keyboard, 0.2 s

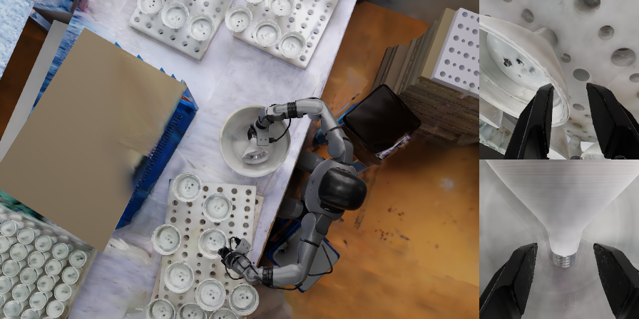R 62 1448 210, -20 88 -43, -97 -23 -1, 49. L -73 1358 -262, -43 90 8, 61 36 -71, 29. Camera 1504, 0 100 8, 100 0 0

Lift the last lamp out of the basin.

R> a2 f7 s4 L> d5 r16 s2
